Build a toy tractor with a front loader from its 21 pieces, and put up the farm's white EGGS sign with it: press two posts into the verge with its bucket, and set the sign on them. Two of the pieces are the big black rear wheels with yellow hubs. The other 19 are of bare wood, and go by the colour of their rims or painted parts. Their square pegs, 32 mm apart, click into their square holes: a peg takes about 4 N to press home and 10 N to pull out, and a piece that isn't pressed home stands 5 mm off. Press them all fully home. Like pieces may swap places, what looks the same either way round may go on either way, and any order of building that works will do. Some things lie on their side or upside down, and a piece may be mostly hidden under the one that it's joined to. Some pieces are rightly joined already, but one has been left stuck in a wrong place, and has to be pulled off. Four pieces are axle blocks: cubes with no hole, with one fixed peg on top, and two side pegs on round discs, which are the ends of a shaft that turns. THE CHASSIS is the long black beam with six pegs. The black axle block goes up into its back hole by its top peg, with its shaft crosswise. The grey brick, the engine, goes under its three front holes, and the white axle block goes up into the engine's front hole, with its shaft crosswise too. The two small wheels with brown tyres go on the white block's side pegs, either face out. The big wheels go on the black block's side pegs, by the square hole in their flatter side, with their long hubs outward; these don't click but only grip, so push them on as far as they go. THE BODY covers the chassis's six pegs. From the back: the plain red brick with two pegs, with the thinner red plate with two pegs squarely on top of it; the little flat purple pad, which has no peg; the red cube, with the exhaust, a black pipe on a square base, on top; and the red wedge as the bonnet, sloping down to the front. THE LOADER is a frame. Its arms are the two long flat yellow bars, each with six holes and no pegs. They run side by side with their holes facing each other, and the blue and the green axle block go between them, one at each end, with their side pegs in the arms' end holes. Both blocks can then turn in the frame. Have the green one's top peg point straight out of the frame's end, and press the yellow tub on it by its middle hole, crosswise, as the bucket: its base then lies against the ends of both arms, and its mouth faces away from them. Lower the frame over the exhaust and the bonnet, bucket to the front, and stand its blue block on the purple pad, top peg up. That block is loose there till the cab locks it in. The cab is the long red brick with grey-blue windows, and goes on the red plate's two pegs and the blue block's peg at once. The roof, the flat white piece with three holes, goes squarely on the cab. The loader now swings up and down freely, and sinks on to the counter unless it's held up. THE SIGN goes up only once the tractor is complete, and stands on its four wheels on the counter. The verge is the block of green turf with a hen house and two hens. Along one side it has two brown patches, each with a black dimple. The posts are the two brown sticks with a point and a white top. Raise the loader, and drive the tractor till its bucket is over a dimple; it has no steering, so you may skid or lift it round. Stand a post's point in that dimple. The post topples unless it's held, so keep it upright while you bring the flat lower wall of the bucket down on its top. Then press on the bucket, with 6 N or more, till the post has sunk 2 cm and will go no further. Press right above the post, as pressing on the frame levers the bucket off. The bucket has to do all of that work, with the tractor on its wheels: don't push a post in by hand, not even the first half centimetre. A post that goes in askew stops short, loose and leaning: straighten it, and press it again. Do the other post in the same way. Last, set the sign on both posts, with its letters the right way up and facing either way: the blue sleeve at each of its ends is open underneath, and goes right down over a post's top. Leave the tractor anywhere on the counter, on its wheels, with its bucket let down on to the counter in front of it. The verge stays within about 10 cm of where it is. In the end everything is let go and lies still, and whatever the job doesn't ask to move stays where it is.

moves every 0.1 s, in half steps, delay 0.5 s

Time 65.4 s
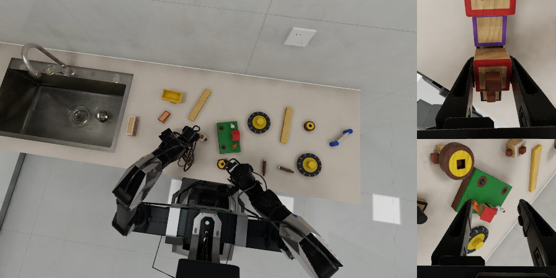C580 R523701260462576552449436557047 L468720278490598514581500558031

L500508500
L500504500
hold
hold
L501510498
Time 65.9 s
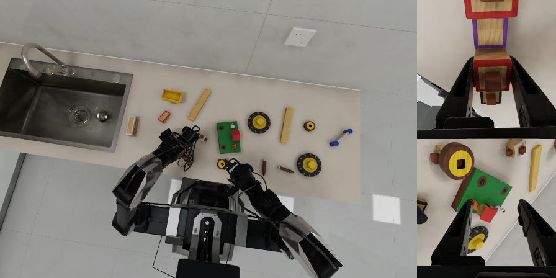C580 R523701260462576552449436557047 L468721278490598514581500558031

L499518497
L500518496497500501490
L500516496
L498516495497500503490
L499514493
L499514493495500502490
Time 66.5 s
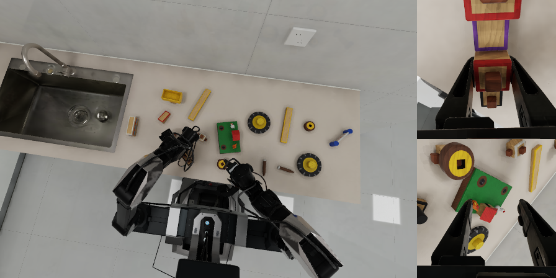C580 R523701260462576552449436557047 L468722278490598515581500558031

L499516493495500502490
L498516495
L499514493
L498510495
L498504499499500502490
L499502502
L502498501502500501490
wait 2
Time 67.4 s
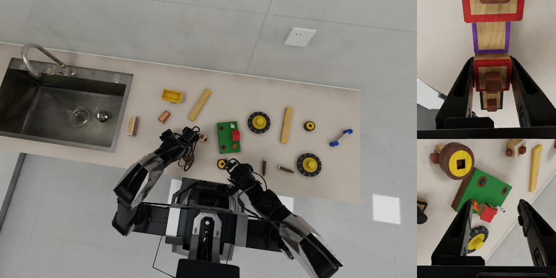C580 R523701260462576552449436557047 L468723278489598514581500558031

hold
hold
L499500502500498500517
L499500502500498500518
L500500500500500500515
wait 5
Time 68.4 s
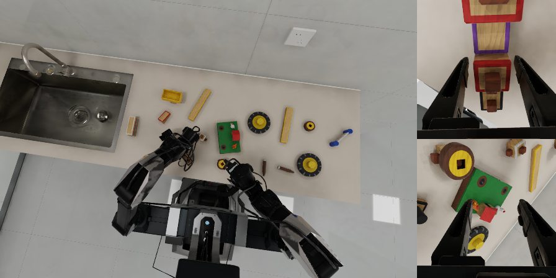C580 R523701260462576552449436557047 L468723278489598515581501558047

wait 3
L501486498
L502474496
L504438500501504498500
L507406499502508496500
L497392523501528492500
L484396541498544490500
L457426573500550489500
L443452591503556488500
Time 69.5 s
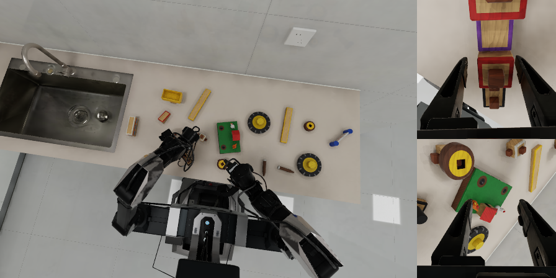C580 R523701260462576552449436557047 L467719277487598512581503558047

L432482601507556490500
L431506603508556492500
L434530602511554494500
L439546600513552495500
L445566592516548498500
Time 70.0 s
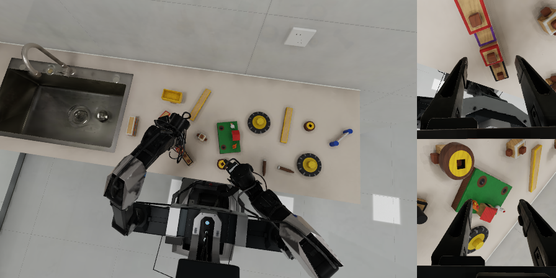C580 R523701260462576552449436557047 L462698288500599515598497518047

L452582586516546498500
L468586558513536501500
L478588541510526502500
L492564518504518500500
L499542508502510501500
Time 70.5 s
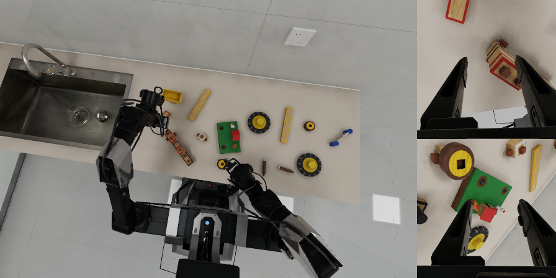C580 R523701260462576552449436557047 L448705312513597522594495466047

L501520503
L500506500
hold
hold
hold
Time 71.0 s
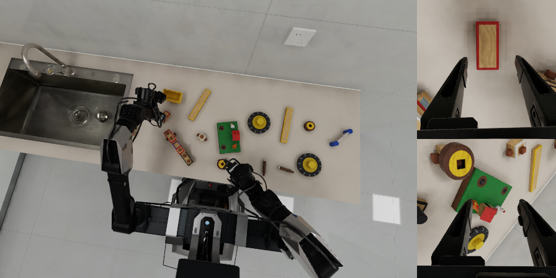C580 R523701260462576552449436557047 L443722322518595526584499445047

hold
L500518504500500500509
L499536506500500500509
L500554504498500499505
L501566503
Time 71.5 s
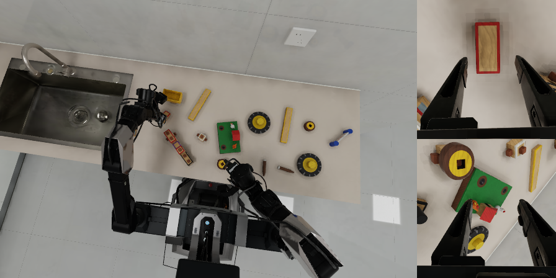C580 R523701260462576552449436557047 L443723322518595526584499445047

L501554503
L501538503
L501518503
L502506501
hold
hold
